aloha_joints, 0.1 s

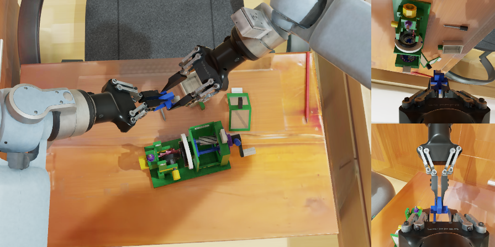R joints 4 59 -60 62 38 15 -65, 448 10 186, -30 75 -59, 92 39 2, 35. L joints 56 -81 -27 -104 -150 -28 -76, 443 22 199, 31 -71 -63, 92 39 2, 8. Camera 102 -2 1099, 31 -2 -95, -5 -100 0
[0.972, -1.417, -0.468, -1.809, -2.616, -0.482, -1.331, 0.07, 0.077, 1.024, -1.048, 1.085, 0.659, 0.256, -1.126, 0.34]

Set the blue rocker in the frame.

[0.972, -1.417, -0.468, -1.809, -2.616, -0.482, -1.331, 0.00, 0.078, 1.027, -1.048, 1.082, 0.659, 0.256, -1.127, 0.47]
